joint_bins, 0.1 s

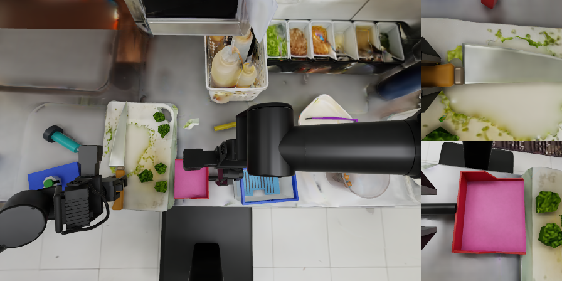R joints -92 -29 116 -115 -74 53 19, 280 -40 74, -25 21 -94, 97 8 -24, 38. L joints -24 81 -65 -131 116 25 57, 257 283 28, 20 0 -98, 2 -100 0, 29. Camera 293 -6 707, 14 -1 -99, 0 -100 1

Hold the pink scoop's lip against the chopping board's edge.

128 128 128 128 128 128 128 89 128 128 128 128 128 128 128 67
